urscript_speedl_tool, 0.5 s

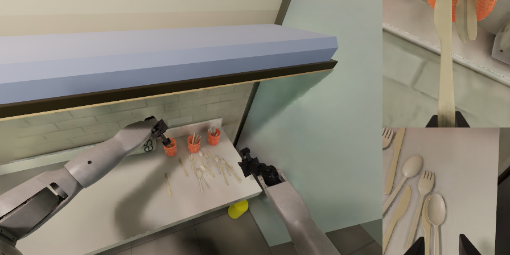R 289 687 418, -22 66 71, 89 -16 43, 25. L -186 593 581, -2 79 61, -80 35 -48, 12. Base. Camera 849, 0 70 72, 100 0 0

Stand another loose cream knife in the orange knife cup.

speedl(in_tool([-0.014, 0.000, -0.007, 0.02, 0.04, 0.27]), a=5) # right
rq_move(184) # right
speedl(in_tool([-0.031, -0.012, 0.007, -0.06, 0.02, 0.10]), a=5) # left
rq_move(234) # left
set_base([0.000, 0.000, 0.000])
